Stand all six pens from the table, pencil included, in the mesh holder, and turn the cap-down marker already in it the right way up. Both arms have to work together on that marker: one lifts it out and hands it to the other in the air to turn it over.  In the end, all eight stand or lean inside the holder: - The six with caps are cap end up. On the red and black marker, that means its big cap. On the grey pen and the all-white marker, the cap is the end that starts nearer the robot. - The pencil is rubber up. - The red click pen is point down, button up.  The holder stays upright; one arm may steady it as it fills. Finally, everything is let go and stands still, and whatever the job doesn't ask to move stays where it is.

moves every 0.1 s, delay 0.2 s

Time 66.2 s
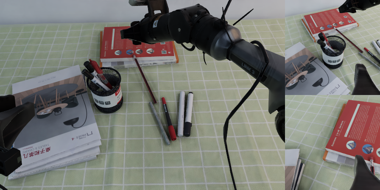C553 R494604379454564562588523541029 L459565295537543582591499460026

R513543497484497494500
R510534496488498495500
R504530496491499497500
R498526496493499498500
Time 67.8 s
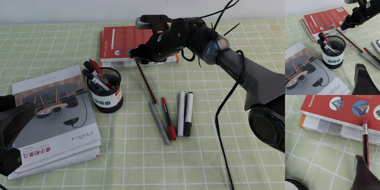C553 R497624379456578545588527539029 L459565295537543582591499460026

R500510496497499499500
R500509496497500499500
R500510496497500499500
R500510496497500499500
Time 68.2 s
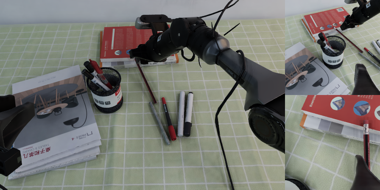C553 R497624379456578545588527540029 L459565295537543582591499460026

R500510496497500499500
R500510496497500499500
R501510496497500499500
R500509496
R500507497
R500506497
R500506497
R500505497
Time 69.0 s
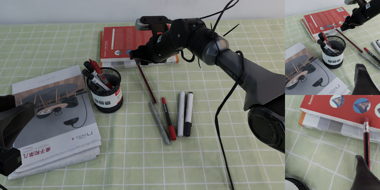C553 R497625379456578544588527540029 L459565295537543582591499460026

R500504497
R500504497
R500504497
R500504497
R500504497
R500504497
R500504497
R500504498
R500504498
R500503498
R498509498
R496514499
R495517499
R493517500
R494510500
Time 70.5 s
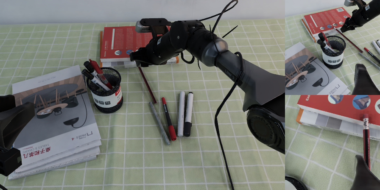C553 R497628379457579543588527539029 L459565295537543582591499460026

R494507500
R493505501
R493506500
R493508500
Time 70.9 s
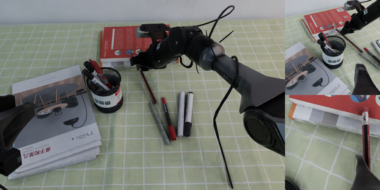C553 R497632379457580543588527539029 L459565295537543582591499460026

R493508500
R493506500
R493503500
R494501500
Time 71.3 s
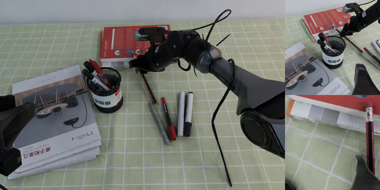C553 R496635379457580542588527539029 L459565295537543582591499460026

R495499500
R496499500
R496499501
R496499500
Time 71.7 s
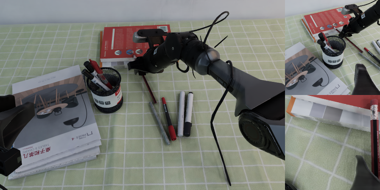C553 R495635379457580542588527539029 L459565295537543582591499460026

R496499500
R497499500
R497499500
R496499500
R496499500
R496499500
R497499500
R497500499
R497500499
R497500499500500500495
R498500499500500500495
R498500499500500500492
R498500499500500500492
R498500499500500500492
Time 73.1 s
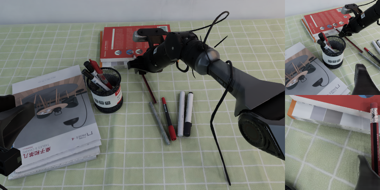C553 R495635379457579543588527539023 L459565295537543582591499460026

R498500499500500500492
R498500499501499500493
R498500499501499500495
R498500499500500500495
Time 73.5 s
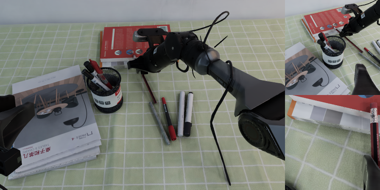C553 R495635379457579543588527538010 L459565295537543582591499460026

R498501498500500499495
R498501498500499499495
R498501498500499500495
R499500499500499500495
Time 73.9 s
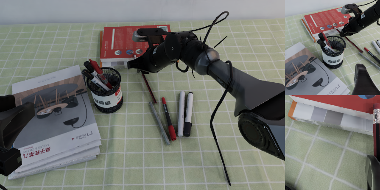C553 R495635379457579543588528538006 L459565295537543582591499460026

R499488498500499499506
R499476498
R496456501507500501500
R494440504514501503500
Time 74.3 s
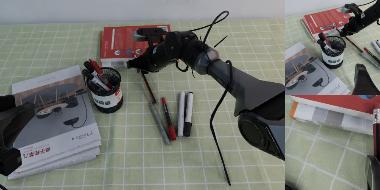C553 R495634379456579543588528539006 L459565295537543582591499460026

R490434508520501504500
R486435511524501505500
R484443510524501506500
R483448509524500507500
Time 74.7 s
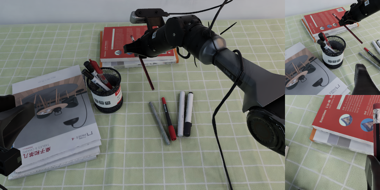C553 R493616381455571554588525541006 L459565295537543582591499460026

R482449507524499507500
R481448504525499508500
R480446500525498508500
R479444496525497509500
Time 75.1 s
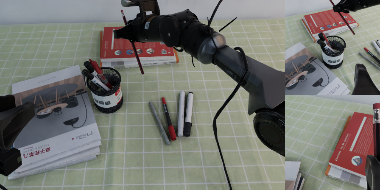C553 R487600385450551570586520547006 L459565295537543582591499460026

R477443489524496510500
R477443484523495511500
R476444478522494512500
R475445473522493513500
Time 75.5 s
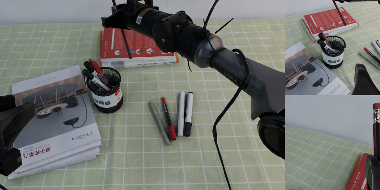C553 R479582384443523579582514555006 L459565295537543582591499460026

R475448467521492513500
R475451463520491514500
R482472474512494509500
R490491486506496504500
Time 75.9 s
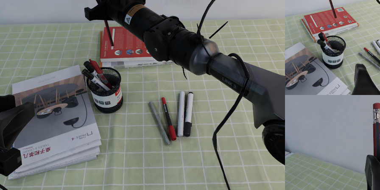C553 R471566376436497577576512564006 L459565295537543582591499460026

R495505495
R499507499500500499500
R499508500
R499511501499500498500
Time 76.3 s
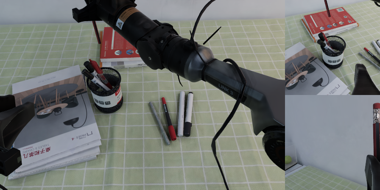C553 R467563372433490574573511567006 L459565295537543582591499460026

R498513501
R498515501498500498500
R498515501
R499512500
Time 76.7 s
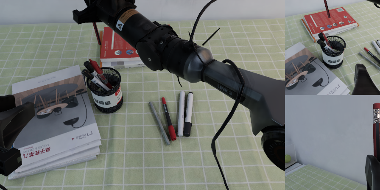C553 R467565372433491574573511567006 L459565295537543582591499460026

R499508500
R499505500
R499504499
R499504499
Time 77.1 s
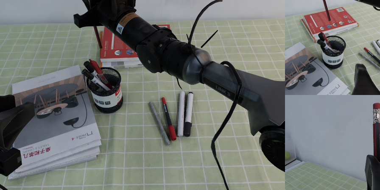C553 R467567373433493574573512567006 L459565295537543582591499460026

R499504499
R499504499
R499504499
R500503499
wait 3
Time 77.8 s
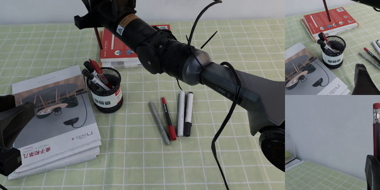C553 R467568373433493574573511567006 L459565295537543582591499460026

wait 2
R498504495503500498500
R497509490505500497500
R499517488504500497500
R501519488
